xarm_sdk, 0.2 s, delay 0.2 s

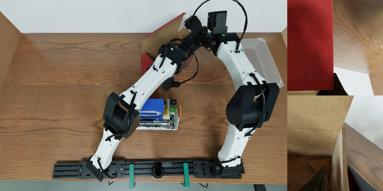R 572 -141 187, 63 41 -66, 62 -77 12, 27. L 414 20 169, 42 34 -84, -61 79 1, 2. Camera 32 53 820, 37 2 -93, 0 -100 -2
right.set_servo_cartesian([572.5, -140.6, 187.1, 170.1, -47.5, 46.2])
right.set_gripper_position(245)
left.set_servo_cartesian([414.0, 19.8, 168.7, 179.3, 32.8, -142.4])
left.set_gripper_position(23)

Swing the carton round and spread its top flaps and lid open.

right.set_servo_cartesian([573.5, -142.6, 182.4, 169.5, -47.1, 47.0])
right.set_gripper_position(0)
left.set_servo_cartesian([413.3, 17.8, 166.7, 179.3, 32.5, -142.7])
left.set_gripper_position(0)
